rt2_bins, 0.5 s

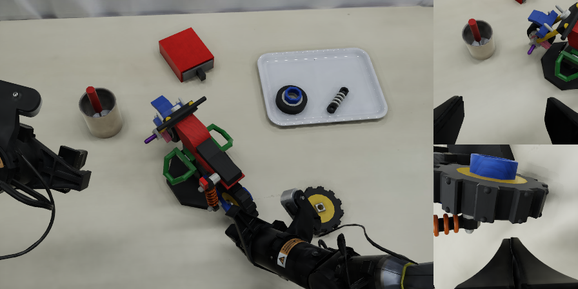R 187 -44 66, 49 51 -70, -43 -56 -71, 0. L 249 207 253, 57 -20 -80, -35 -94 -2, 71. Camera -6 20 737, 47 -5 -88, -4 -100 4

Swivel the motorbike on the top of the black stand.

0 160 90 128 128 128 101 255 128 128 128 127 128 129 72
